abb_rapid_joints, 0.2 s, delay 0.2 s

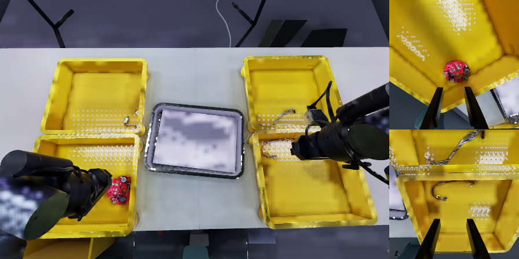R joints -13 -39 -4 -126 -40 109 -67, 236 -312 119, 0 -1 -100, 3 -100 1, 45. L joints 11 29 5 -146 29 108 17, 123 283 109, -1 -1 -100, 80 -60 -1, 35. Camera 153 25 619, 29 -2 -96, 0 -100 2
T_ROB_R: MoveAbsJ [-13.1,-38.9,-3.6,-125.8,-39.9,108.8,-67.3], vmax, fine, tool0;
T_ROB_R: g_MoveTo 45.4;
T_ROB_L: MoveAbsJ [11.1,29.1,4.9,-146.3,29.2,108.4,17.1], vmax, fine, tool0;
T_ROB_L: g_MoveTo 35.2;

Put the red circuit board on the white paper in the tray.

T_ROB_L: MoveAbsJ [16.5,27.1,-5.5,-146.8,20.2,103.6,2.4], vmax, fine, tool0;
T_ROB_L: g_MoveTo 33.2;
